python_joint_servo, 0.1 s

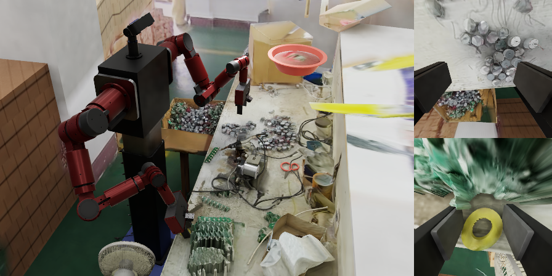R joints 122 -59 41 104 31 -83 -145, 396 -391 22, 36 10 -93, 26 -97 0, 45. L joints -114 -89 107 -117 -10 140 -24, 373 443 127, 0 3 -100, 2 -100 -3, 78. Camera 877 -1470 1276, -29 77 -56, 94 35 0
right.servo_j([2.122, -1.035, 0.719, 1.818, 0.547, -1.449, -2.538])
right.gripper.move(0.045)
left.servo_j([-1.991, -1.548, 1.869, -2.045, -0.174, 2.441, -0.414])
left.gripper.move(0.078)

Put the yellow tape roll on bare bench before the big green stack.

right.servo_j([2.124, -1.037, 0.717, 1.814, 0.546, -1.449, -2.536])
right.gripper.move(0.044)
